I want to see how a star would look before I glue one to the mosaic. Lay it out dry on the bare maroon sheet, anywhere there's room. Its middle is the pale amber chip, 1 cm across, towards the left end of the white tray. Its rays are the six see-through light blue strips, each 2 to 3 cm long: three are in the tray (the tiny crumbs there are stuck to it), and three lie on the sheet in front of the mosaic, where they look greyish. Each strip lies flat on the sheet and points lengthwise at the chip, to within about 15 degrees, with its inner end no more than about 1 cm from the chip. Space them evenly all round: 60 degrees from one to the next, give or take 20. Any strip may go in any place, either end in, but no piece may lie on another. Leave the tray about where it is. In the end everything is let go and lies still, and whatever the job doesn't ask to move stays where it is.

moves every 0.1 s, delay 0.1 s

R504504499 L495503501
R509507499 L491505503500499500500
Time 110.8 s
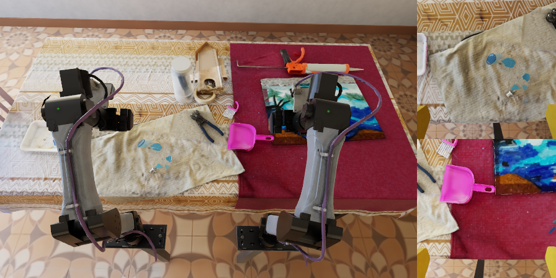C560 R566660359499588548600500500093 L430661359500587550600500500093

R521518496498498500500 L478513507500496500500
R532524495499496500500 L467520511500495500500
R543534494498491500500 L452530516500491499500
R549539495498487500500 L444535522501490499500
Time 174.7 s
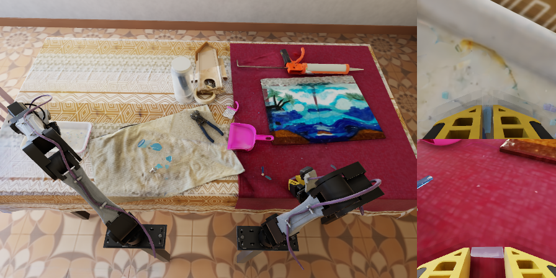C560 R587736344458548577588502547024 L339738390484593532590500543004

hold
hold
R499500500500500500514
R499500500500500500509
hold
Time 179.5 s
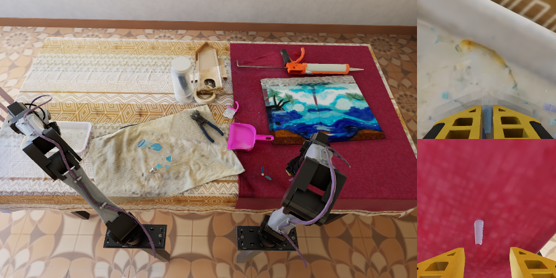C560 R588732342501600503546502411033 L339738390484593532590500543004

R501497502
R502497501
R502497501
R502497501
R501497501
R501497501
R502497501
R502497501
R501498501
R501498501
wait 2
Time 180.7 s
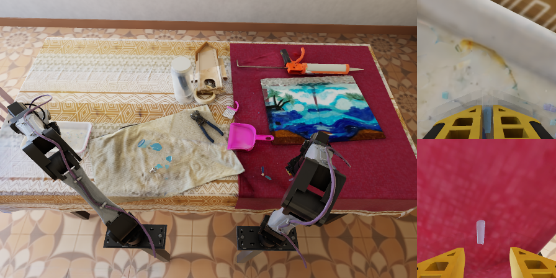C560 R589731343502600504545503411033 L339738390484593532590500543004

hold
hold
hold
R498504501499503501487
R498507503499505502487
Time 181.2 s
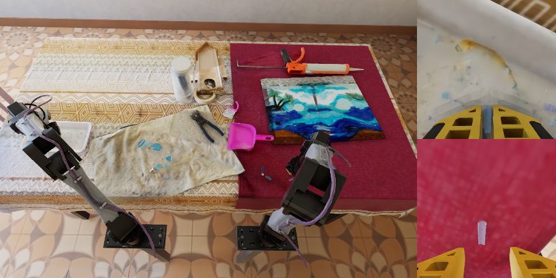C560 R589731343502600504545503411027 L339738390484593532590500543004

R497511504498507502493
R498515504496507503500
R498519503495506503500
R498520502496504503500
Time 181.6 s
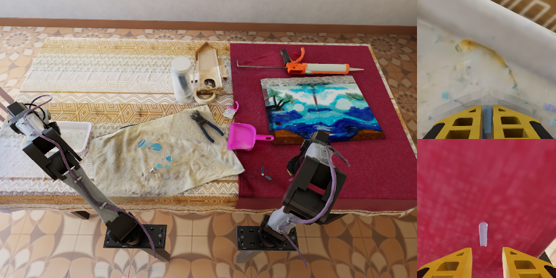C560 R588733343500600502540501409021 L339738390484593532590500543004

R499517502497503502500
R499515502498502501500
R498513501
R498512501
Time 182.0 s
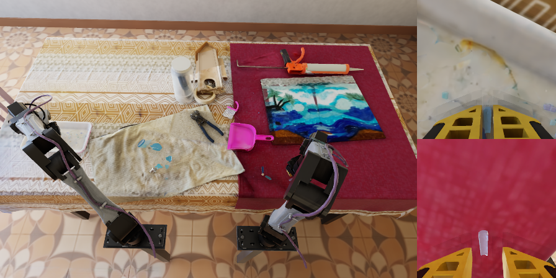C560 R589735344500600501540501408021 L339738390484593532590500543004

R498513500
R498514499497501502500
R497513498497501502500
R497512498497501502500
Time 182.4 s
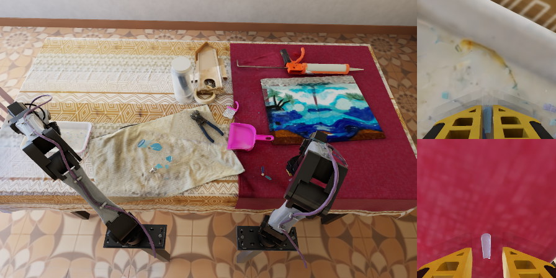C560 R589736344500600501540501408021 L339738390484593532590500543004

R498511499
R498511499
R498511499
R498509499
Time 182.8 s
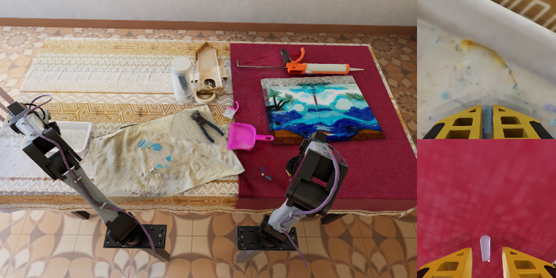C560 R589737344499600500539500408021 L339738390484593532590500543004

R498505499
R498503499
R498502498
R498502497
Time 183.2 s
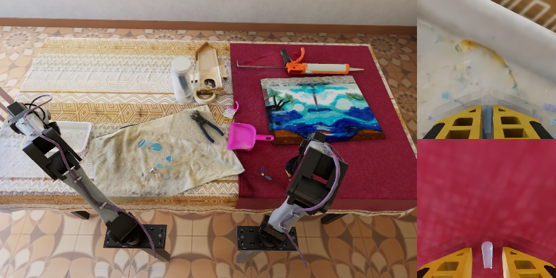C560 R589738345499600500539500408021 L339738390484593532590500543004

R498502497
R498502497
R498502497
R498502497
R498501497
R498501497
R499502497
R499501498
R500501500
R500501499500500500479
R500501499500500500479
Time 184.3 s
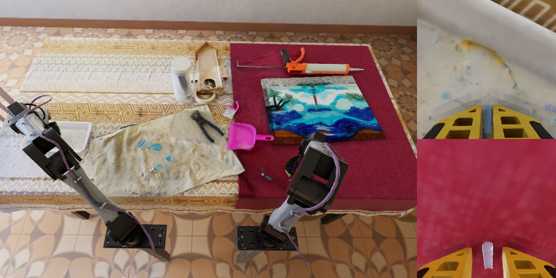C560 R588738345499600500539501408006 L339738390484593532590500543004

R500501499500500500494
R500500499500500500495
R500500499499500500495
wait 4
R501492502503500498495
R503484505506500496495
R492475505508494495495
R482466506509487495495
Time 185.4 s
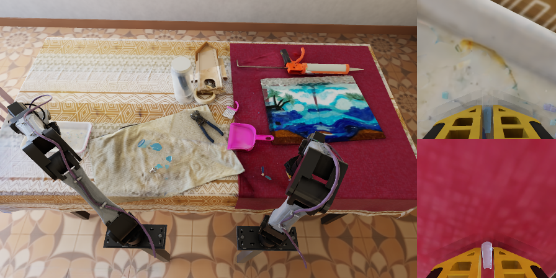C560 R586736345500600502541502409006 L339738390484593532590500543004

R472464506509471494495
R467468503506457494495
R464480496502447495495
R464487493499442495495
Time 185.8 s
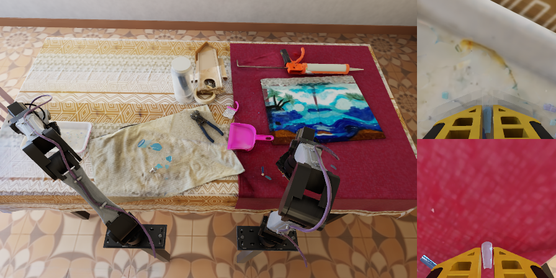C560 R576729347502600509569505428006 L339738390484593532590500543004

R467491493499445496495
R469492494500448496495
R472494496501458497495
R473496496501467498495
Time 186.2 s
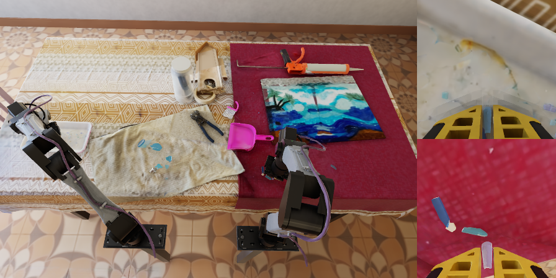C560 R565730344500600506596501471006 L339738390484593532590500543004

R480496498502479499495
R487496501503488499495
R494493503504495499495
R498492506505497499495
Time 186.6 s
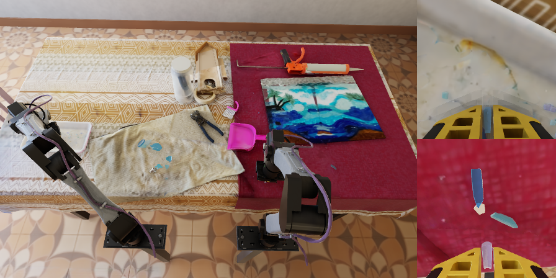C560 R558732342500600502599501488006 L339738390484593532590500543004

R500491507506498500495
R501491507506498500495
R501490508506499500495
R502489509506499499495
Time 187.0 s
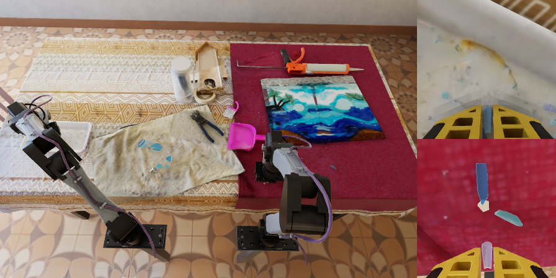C560 R558732341500600502599501488006 L339738390484593532590500543004

R502490509505499499495
R501493507504499499495
R501495506
R501496506
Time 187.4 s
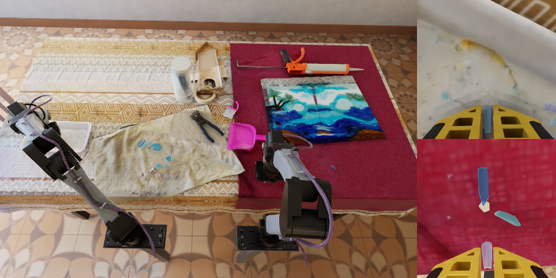C560 R558731342500600506599501489006 L339738390484593532590500543004

R501497505
R501497505
R501497505
R501498504
R501499502
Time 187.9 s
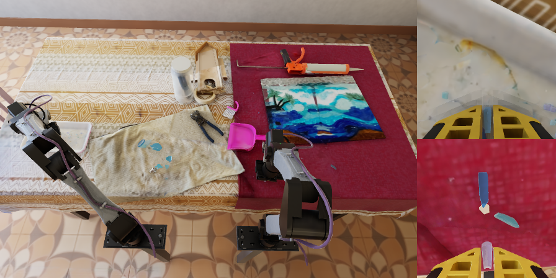C560 R559730343500600507599501489006 L339738390484593532590500543004

hold
hold
R500504500499499501495
R499508500497499501495
R499513499495499501495
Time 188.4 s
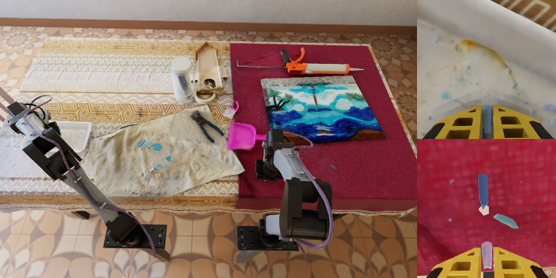C560 R559730343500600507599500490006 L339738390484593532590500543004

R498519498493499501495
R499520498493499501495
R499518499494500501495
R499514499496500501495
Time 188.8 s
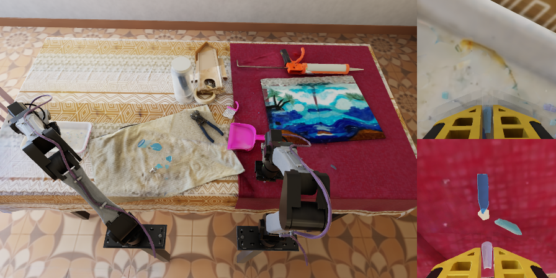C560 R559734344500600502600500491006 L339738390484593532590500543004

R499513499496500501495
R499510498496500501495
R499509496496500501495
R499507497497500501495
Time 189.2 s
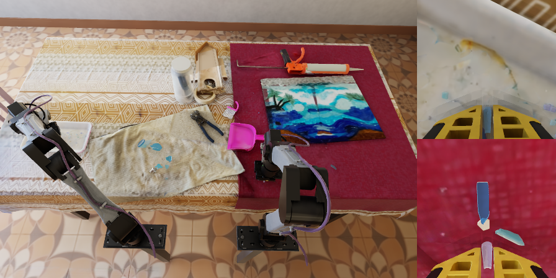C560 R559736344500600501600500491006 L339738390484593532590500543004

R499507497
R498507497497500501495
R498506496497500501495
R498506496497500501495
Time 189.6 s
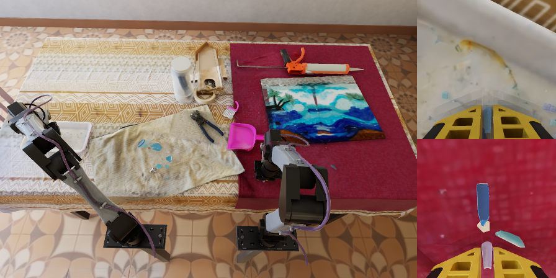C560 R559736344500600501600500491006 L339738390484593532590500543004

R499504497
R499503497
R500501498
R500501498
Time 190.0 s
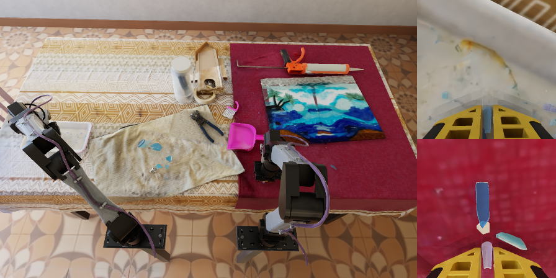C560 R559737344500600499600500491007 L339738390484593532590500543004

R500501498
R499501498
R499501498
R500501498
R500501498
R500501498
R499501498
R499501498
R499501498499500500514
R500501498499500500506
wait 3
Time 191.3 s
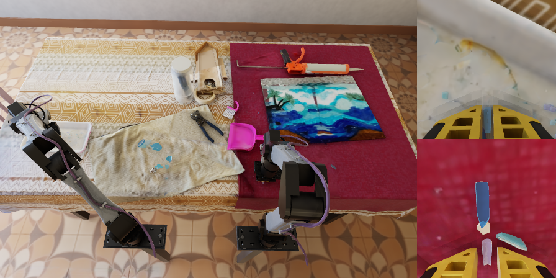C560 R559737344500600499600500491012 L339738390484593532590500543004

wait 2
R500492503504500500500 L499490501501500501497
R501483507509500499500 L498480501503500503497
R501473509515500499500 L497466502504500505497
R501463510519500499500 L497452503506500507497
R501462508520500499500 L496441503508500509497
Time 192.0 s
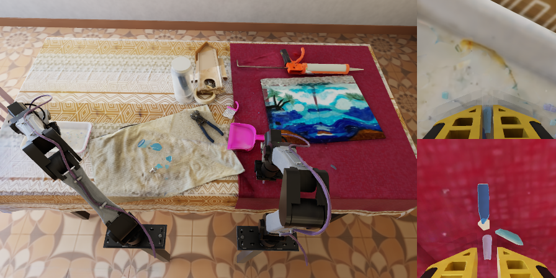C560 R559732346501599510600500491012 L339738390484593532590500543004

R501465505518500499500 L496430503509500510497
R518474502508502499500 L513420512511501511497
R537481503500505500500 L531416519511503511497
R560486507492511501529 L555420525510509510497
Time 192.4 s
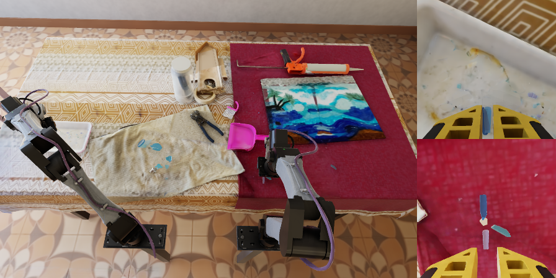C560 R563724346502598521599501487012 L341723389480591537590503543004

R571485515490513502529 L572422534510514510497
R575488517487516504526 L582440533508518507497
R576491514484518505511 L582457529506520505497
R575496510482519507506 L580476522503522503497
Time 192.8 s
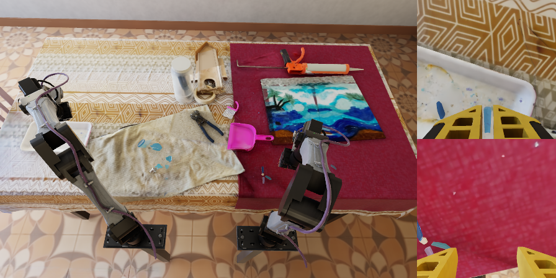C560 R589722353502600507594500466050 L367708400484588545597505525004

R575498506481520508500 L581488520501525502497
R571500502482519509500 L585492518501528501497
R565502498482518509500 L588489517502531501497
R553504494484515508500 L590486514504533501497
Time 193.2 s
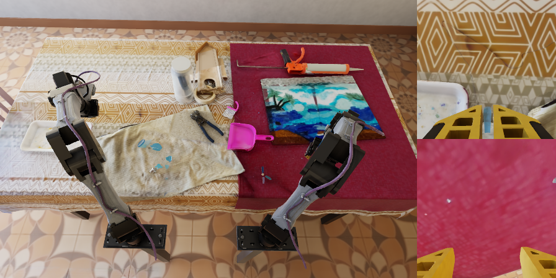C560 R616725359494600494585502447051 L394714405497591541600504498004

R543506492486512508500 L590483511504534500497
R529508489489508506500 L590483506504536500497
R522509489491505505500 L591484502503537499497
R511507488493503503500 L592484493502538499497
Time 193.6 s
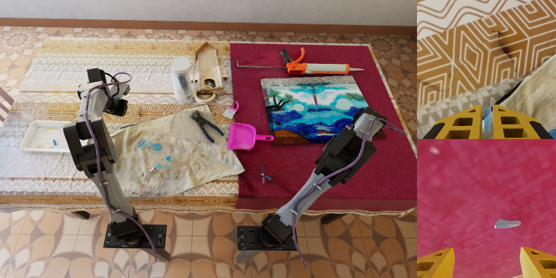C560 R629730360488598487579501439051 L422715409512591539593504463004

R507506490495502502500 L593482488502538499497
R503502491496502502500 L593482482502539499497
R502500492496501501500 L592481478502539499497
R502499492496501501500 L591481473501539498497
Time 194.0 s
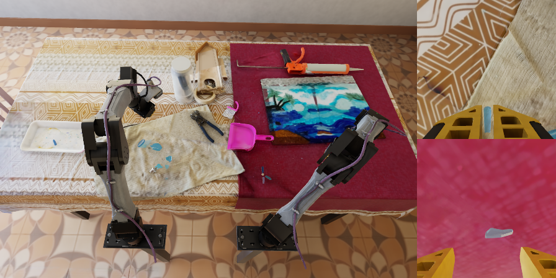C560 R630732360487598485579501439051 L451716407525592530572503430004

R502498492496501501500 L589481471501539498497
R503498492496501501500 L587480469501539498497
R502498492496501501500 L587481469502538498497
R502498492497501501500 L585486466501538498497
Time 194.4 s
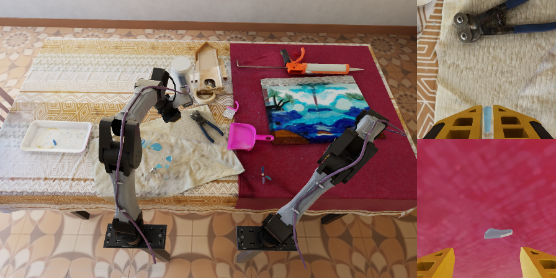C560 R631732359487598484579501439051 L483713399536592518534506406004

R501498494 L584494461498537499497
R501499497 L581500457496536500497
L578502453496534500497
L575502449496532500497
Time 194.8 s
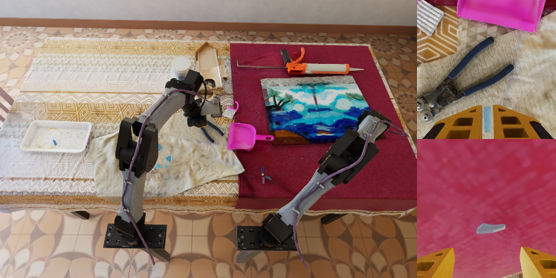C560 R631732358486597482578500438051 L507713389539592506502506400004

L574501447497531500497
L572503445497529500497
L570505443496528501497
L563508441496524501497
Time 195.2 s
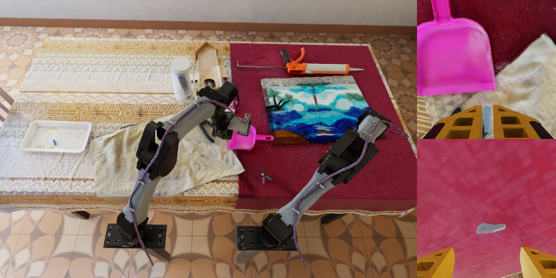C560 R631732358486597482578500438051 L535716372537593493467506406004

L558510442496521501497
L545516447496517502497
L538520457496514501497
L525525470497509501497
